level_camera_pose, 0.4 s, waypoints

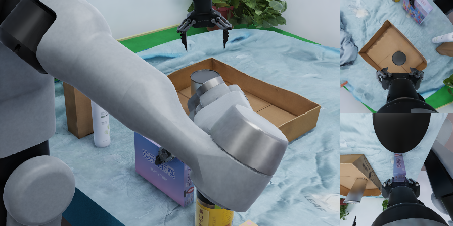R -14 721 1027, -41 77 49, -77 0 -64, 32. L 100 583 1358, 9 99 9, -99 8 7, 102. Camera 809, 0 50 87, 100 0 0
R496680507459577549423500436032 L525646590509599509401508507102

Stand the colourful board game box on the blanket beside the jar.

R496682506459576549423500436053
